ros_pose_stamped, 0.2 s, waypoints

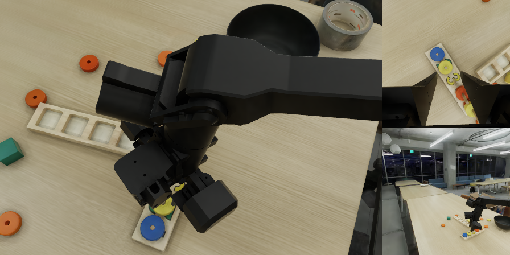R 508 -14 62, 24 21 -95, 67 -74 0, 48. Camera 456 129 549, 4 -44 -89, -100 -9 -1
pose: {position: {x: 0.5083, y: -0.0136, z: 0.0622}, orientation: {x: -0.922, y: -0.353, z: -0.150, w: 0.056}}
gripper: {position: 0.0475}

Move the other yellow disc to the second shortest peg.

pose: {position: {x: 0.5044, y: -0.0271, z: 0.0630}, orientation: {x: -0.919, y: -0.357, z: -0.158, w: 0.058}}
gripper: {position: 0.0481}
